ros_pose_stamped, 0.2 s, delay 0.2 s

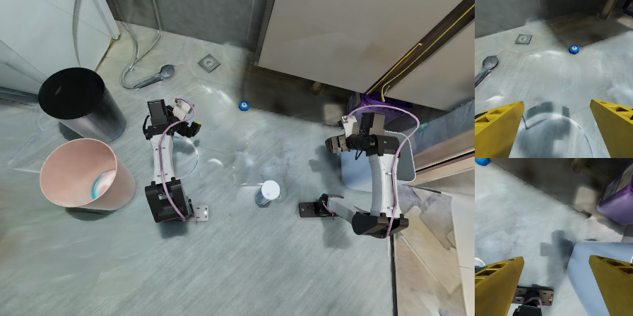R 247 -334 247, 46 -4 -89, 22 -96 16, 94. L 369 293 197, 63 -44 -64, -58 -81 -1, 94. Camera -119 185 1045, 34 -10 -93, -4 -99 10
right_pose: {position: {x: 0.2466, y: -0.3336, z: 0.2470}, orientation: {x: 0.962, y: 0.129, z: 0.233, w: 0.052}}
right_gripper: {position: 0.0940}
left_pose: {position: {x: 0.3694, y: 0.2932, z: 0.1974}, orientation: {x: 0.862, y: -0.278, z: 0.405, w: 0.127}}
left_gripper: {position: 0.0935}

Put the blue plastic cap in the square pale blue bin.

right_pose: {position: {x: 0.2866, y: -0.2951, z: 0.2339}, orientation: {x: 0.933, y: 0.137, z: 0.330, w: 0.043}}
right_gripper: {position: 0.0944}
left_pose: {position: {x: 0.3694, y: 0.2932, z: 0.1973}, orientation: {x: 0.862, y: -0.278, z: 0.405, w: 0.127}}
left_gripper: {position: 0.0942}
